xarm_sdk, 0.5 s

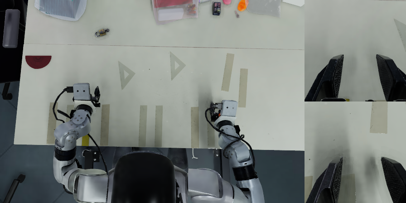R 233 -274 32, 75 -7 -66, -9 -100 0, 48. L 294 201 69, 77 -2 -63, -2 -100 0, 41. Camera 135 -2 857, 14 -2 -99, -2 -100 2
right.set_servo_cartesian([232.8, -273.9, 31.8, 179.9, -48.8, -5.4])
right.set_gripper_position(486)
left.set_servo_cartesian([293.5, 201.0, 68.6, 179.7, -50.7, -0.8])
left.set_gripper_position(419)

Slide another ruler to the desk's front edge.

right.set_servo_cartesian([305.2, -304.7, 36.7, 180.4, -49.1, -10.5])
left.set_servo_cartesian([293.6, 201.0, 68.7, 179.7, -50.7, -0.8])
left.set_gripper_position(425)
